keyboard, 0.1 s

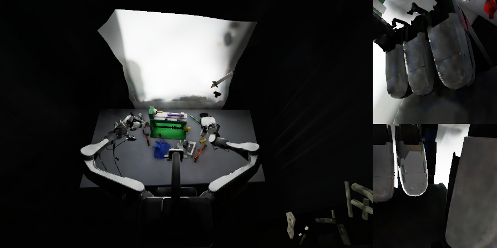R 142 1235 675, -64 76 11, -10 7 -99, 29, tips 39 102 69, 43 47 74, 26 76 4, 40 74 -8, 53 73 -26. L -258 1153 675, 91 -5 40, -33 49 81, 0, tips 37 -85 66, 35 -58 67, 20 -73 12, 33 -72 -2, 47 -71 -16. Camera 1301, 2 86 51, 100 -2 0

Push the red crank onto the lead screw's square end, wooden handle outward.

R> z6 L> a8 f9 w10 k2 j1
